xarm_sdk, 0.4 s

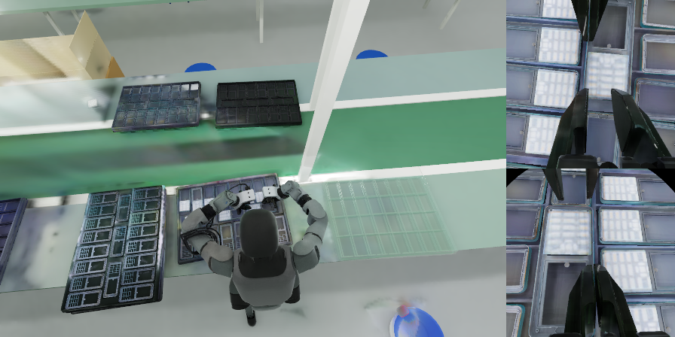R 314 -27 35, -8 71 -70, 99 11 0, 0. L 287 46 62, 9 -55 -83, -99 -17 0, 20. Camera -150 19 1161, 50 0 -87, -5 -100 -3
right.set_servo_cartesian([313.9, -26.7, 35.3, -179.8, -45.9, 95.9])
right.set_gripper_position(4)
left.set_servo_cartesian([287.2, 45.7, 62.2, -180.0, -34.1, -80.5])
left.set_gripper_position(212)

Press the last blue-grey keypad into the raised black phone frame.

right.set_servo_cartesian([313.8, -32.2, 19.7, -179.3, -44.8, 95.1])
right.set_gripper_position(0)
left.set_servo_cartesian([269.2, 154.2, 83.5, -180.1, -35.1, -65.2])
left.set_gripper_position(211)
